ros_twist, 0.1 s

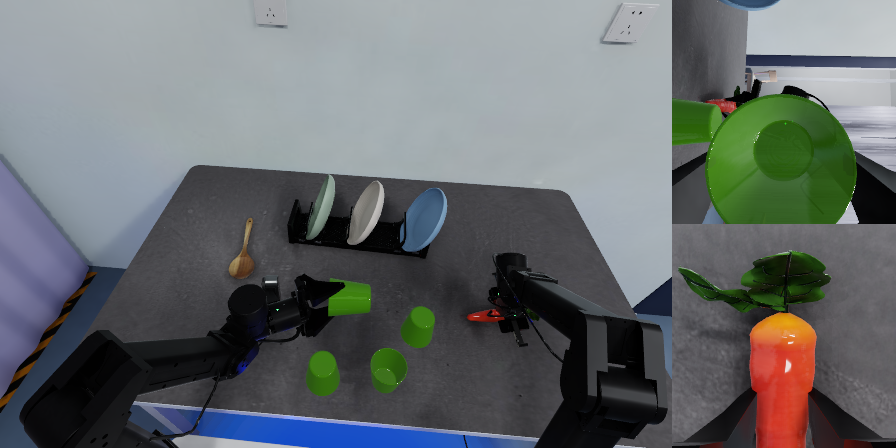R 395 -387 28, 28 -32 -91, -96 -17 -24, 29. L 307 27 189, 45 -89 -2, 3 0 100, 73. Camera -66 15 798, 69 4 -72, 8 -100 2

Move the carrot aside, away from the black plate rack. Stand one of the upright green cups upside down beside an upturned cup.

right_twist: {linear: {x: 0.005, y: -0.003, z: 0.009}, angular: {x: 0.00, y: 0.00, z: 0.00}}
right_gripper: {position: 0.014}
left_twist: {linear: {x: 0.000, y: 0.000, z: 0.000}, angular: {x: 0.00, y: 0.00, z: 0.00}}
left_gripper: {position: 0.056}
